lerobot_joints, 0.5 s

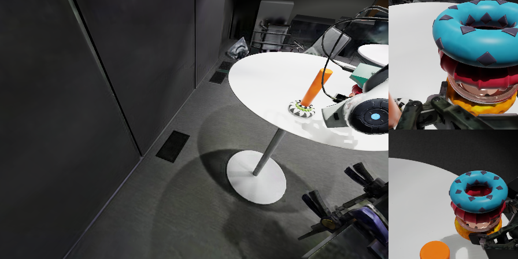R joints -1 20 3 -148 -101 116 -12, 431 -184 118, 28 -87 -40, -95 -31 0, 86. Camera 282 521 452, 62 -29 -73, -42 -91 0
{"j1.pos": -1.5, "j2.pos": 20.3, "j3.pos": 3.3, "j4.pos": -148.0, "j5.pos": -101.0, "j6.pos": 115.7, "j7.pos": -12.3, "grip.pos": 97}

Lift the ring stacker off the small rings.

{"j1.pos": -0.9, "j2.pos": 35.4, "j3.pos": 2.8, "j4.pos": -139.8, "j5.pos": -104.1, "j6.pos": 112.9, "j7.pos": -4.7, "grip.pos": 52}
